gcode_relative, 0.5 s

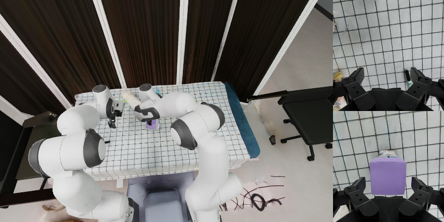R 544 17 114, -1 0 -100, -99 14 1, 85. L 516 250 166, 0 0 -100, -99 14 0, 85. Camera -135 -48 1167, 57 -4 -82, -10 -99 -2

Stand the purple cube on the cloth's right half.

T1 G91 G1 X0.3 Y-0.3 Z-23.3
T2 G91 G1 X0.0 Y0.0 Z0.0 A0.0 B0.0 C0.0 S85.0
